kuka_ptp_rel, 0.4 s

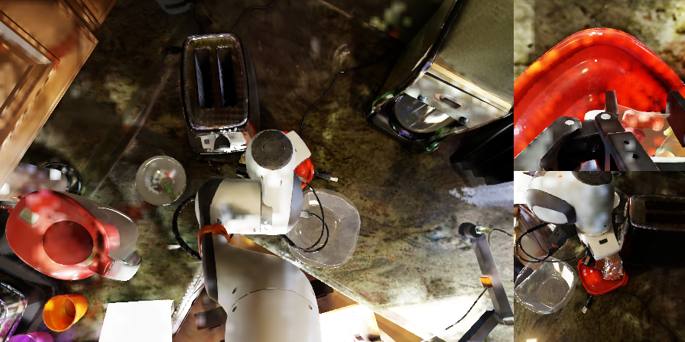R joints 0 8 -12 -136 4 144 8, 487 -110 26, -4 2 -100, 42 91 1, 40. Camera 384 -60 996, 13 -4 -99, -25 -97 0

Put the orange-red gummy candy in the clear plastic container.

PTP_REL {A1 0.16, A2 0.06, A3 -0.10, A4 0.05, A5 -0.19, A6 -0.04, A7 -0.08}
GRIP(0.2)
